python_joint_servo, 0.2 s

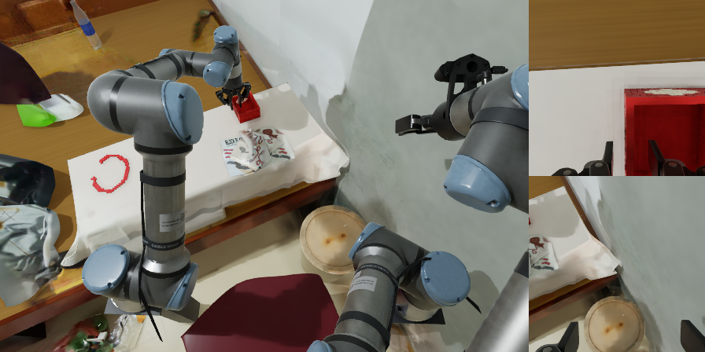R joints 59 -145 115 -84 -74 -28, 265 -317 428, 48 3 -87, 1 -100 -3, 87. L joints -99 -129 -79 -63 90 -33, 686 159 56, -1 0 -100, 41 -91 0, 34. Camera -169 0 963, 51 3 -86, 3 -100 -2
right.servo_j([1.027, -2.538, 2.001, -1.460, -1.295, -0.488])
right.gripper.move(0.087)
left.servo_j([-1.727, -2.255, -1.372, -1.092, 1.568, -0.584])
left.gripper.move(0.034)

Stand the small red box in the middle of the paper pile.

left.servo_j([-1.728, -2.260, -1.379, -1.079, 1.568, -0.584])
